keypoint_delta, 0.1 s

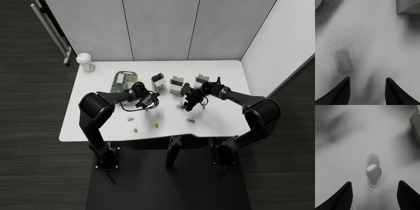R 153 818 464, -39 89 23, 48 -1 88, 52. L -52 844 481, 11 95 31, 87 -24 42, 40. Camera 934, -1 88 48, 100 1 0

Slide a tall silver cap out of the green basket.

R500500500498500496502500504 L499507506478510494475500476
